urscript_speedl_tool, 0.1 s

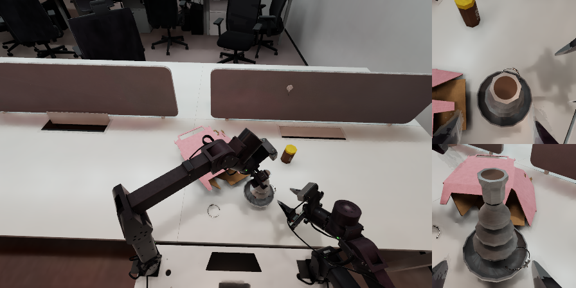R 260 632 286, -60 34 73, 77 0 64, 70. L 153 562 352, 58 77 28, 43 0 -90, 60. Camera 817, 1 77 64, 100 -2 0

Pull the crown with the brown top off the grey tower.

speedl(in_tool([0.000, 0.000, 0.000, 0.00, 0.00, 0.00]), a=5) # right
rq_move(54) # right
speedl(in_tool([0.018, 0.017, 0.067, -0.49, 0.02, 0.62]), a=5) # left
rq_move(83) # left
